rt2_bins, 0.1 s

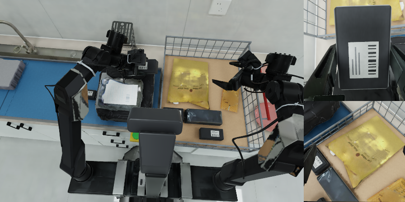R 357 -255 350, 58 64 -50, 74 -67 -1, 106. L 410 59 291, 28 -71 -64, -91 1 -41, 58. Camera -41 2 936, 41 3 -91, 6 -100 0

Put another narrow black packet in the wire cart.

0 128 128 128 128 128 128 0 117 112 121 129 133 125 215
